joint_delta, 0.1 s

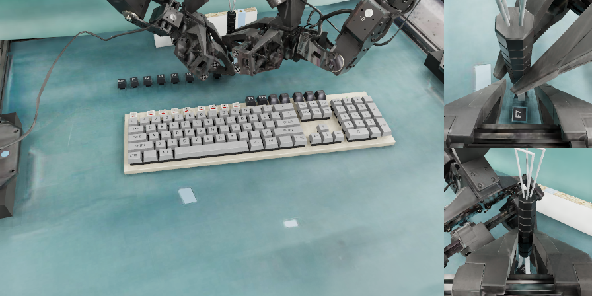R joints -1 31 32 57 -65 -21, 162 8 95, 76 63 -13, 64 -77 -1, 11. L joints 29 26 31 68 -27 -43, 159 6 30, -5 -76 -65, -100 7 -1, 27. Camera -447 179 487, 65 -17 -74, -24 -97 1

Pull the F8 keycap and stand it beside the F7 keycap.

R500500500500500500489 L501509498501500499497
